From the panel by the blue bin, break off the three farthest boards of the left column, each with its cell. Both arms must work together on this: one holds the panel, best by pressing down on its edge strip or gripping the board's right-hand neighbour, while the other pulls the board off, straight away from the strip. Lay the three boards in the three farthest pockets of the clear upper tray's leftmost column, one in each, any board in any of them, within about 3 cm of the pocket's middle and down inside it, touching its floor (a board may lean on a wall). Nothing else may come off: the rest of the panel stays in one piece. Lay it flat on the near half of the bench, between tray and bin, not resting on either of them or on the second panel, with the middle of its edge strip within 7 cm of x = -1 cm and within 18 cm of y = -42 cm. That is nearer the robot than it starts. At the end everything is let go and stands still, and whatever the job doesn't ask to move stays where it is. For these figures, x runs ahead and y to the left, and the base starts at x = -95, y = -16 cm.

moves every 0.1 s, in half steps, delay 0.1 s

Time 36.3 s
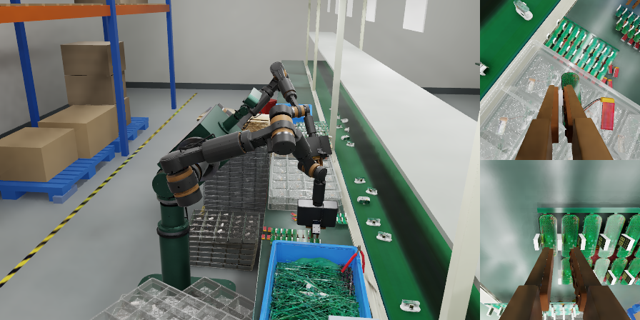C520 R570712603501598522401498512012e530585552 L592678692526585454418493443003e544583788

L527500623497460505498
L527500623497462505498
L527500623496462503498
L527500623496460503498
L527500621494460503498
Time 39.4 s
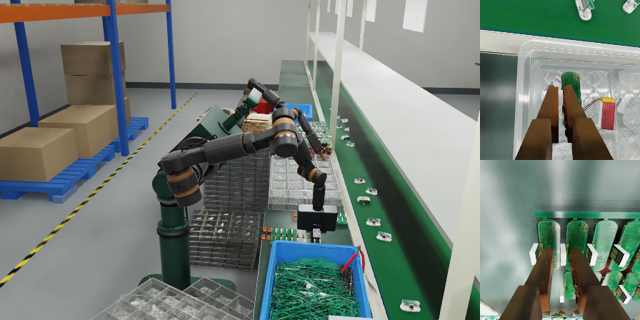C520 R571716603502598522401499511012e532588554 L611697774549585481492483402003e518612836

hold
hold
R498502498 L500502500500500500514
R498502498 L500502500500500500506
R498502500500502500488
R498502500500500500488
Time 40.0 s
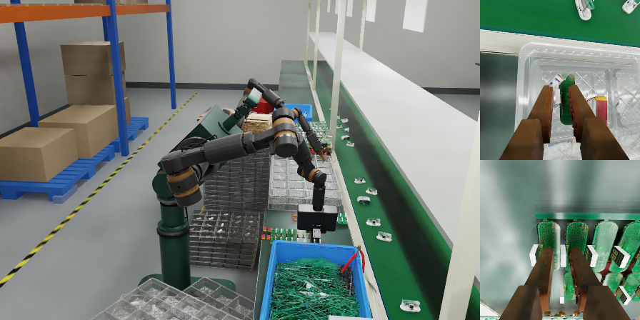C520 R570717603502598522401499511004e532588554 L611697774549585481492482402007e518612836

hold
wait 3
L500486500
L500470500
L502442500
L502420498
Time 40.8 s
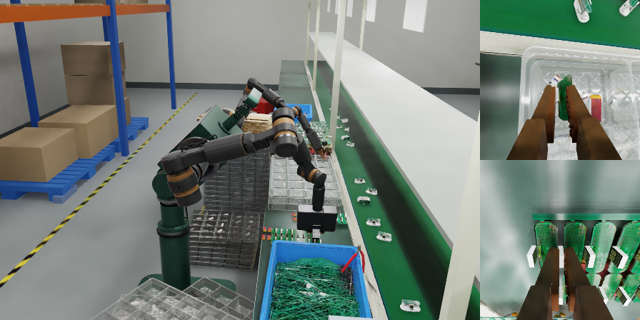C520 R570717603502598522401500511003e532588554 L610692774548585480492482402007e517609835

L500422482502504498500
L496436468502510498500
L484466427504524497500
L475488394504534497500
L467502379504538497500
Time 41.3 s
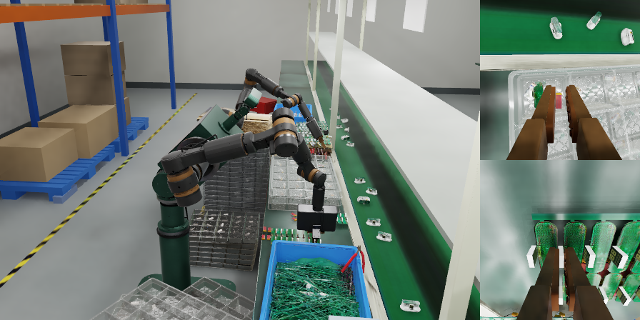C520 R571717603502598522401499511003e532588554 L607678760547584474477484404007e518596828

L467508377506540497500
L467510375506540497500
L467508375506540497500
L467508373506540497500
L467510373506540497500
